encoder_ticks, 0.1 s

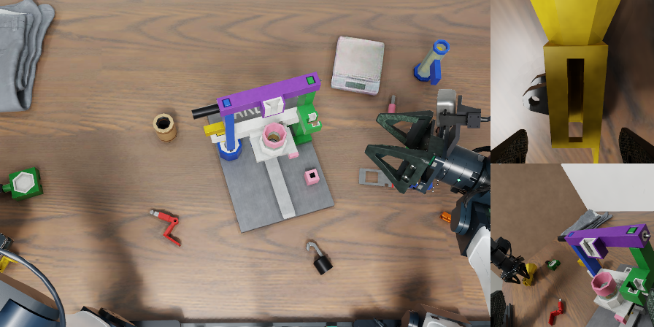R joints -16 69 30 30 -80 24, 290 -161 273, 44 90 -2, 76 -38 -53, 91. L joints 59 93 51 -42 -1 -5, 138 493 50, 4 10 -99, 90 -43 -1, 57. Camera 22 38 925, 33 0 -95, 0 -100 0
1871,2828,2392,2394,1137,2323,91,2718,3101,2624,1567,2040,1994,57

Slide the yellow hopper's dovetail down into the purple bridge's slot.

1871,2828,2392,2394,1137,2323,91,2720,3133,2611,1598,2044,2001,58
